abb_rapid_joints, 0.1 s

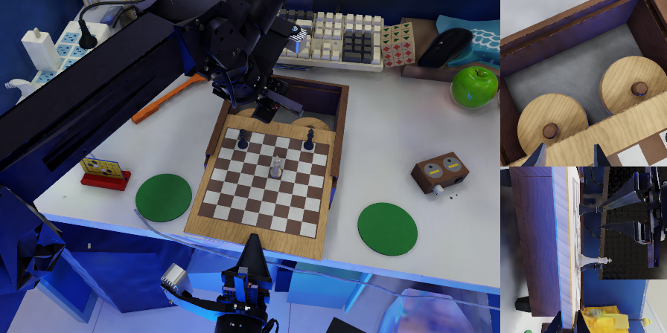R joints 67 128 44 89 67 -94, 310 -1 94, 100 -2 0, 0 0 100, 6. L joints -31 142 145 -61 -1 1, 522 13 141, 44 -25 -86, -49 -87 0, 29. Camera 75 -28 605, 57 8 -82, 13 -99 0
T_ROB_R: MoveAbsJ [66.8,128.4,44.1,88.7,67.1,-94.1], vmax, fine, tool0;
T_ROB_R: g_MoveTo 6.0;
T_ROB_L: MoveAbsJ [-30.8,141.8,144.8,-61.3,-1.2,0.6], vmax, fine, tool0;
T_ROB_L: g_MoveTo 28.9;

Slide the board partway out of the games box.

T_ROB_R: MoveAbsJ [71.4,126.6,41.9,87.5,72.3,-93.1], vmax, fine, tool0;
T_ROB_R: g_MoveTo 0.0;
T_ROB_L: g_MoveTo 29.8;
